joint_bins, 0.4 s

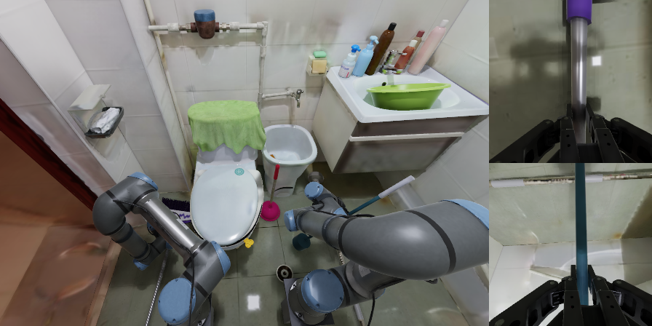R joints -81 -89 -146 -49 46 -71, 318 -503 465, -5 -72 -69, 100 -8 0, 17. L joints -42 -164 -113 8 90 52, 403 483 29, 0 0 -100, -8 -100 0, 21. Camera -118 26 1369, 67 -4 -74, -6 -100 0

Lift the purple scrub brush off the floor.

128 128 128 128 128 128 0 124 167 108 111 139 130 0
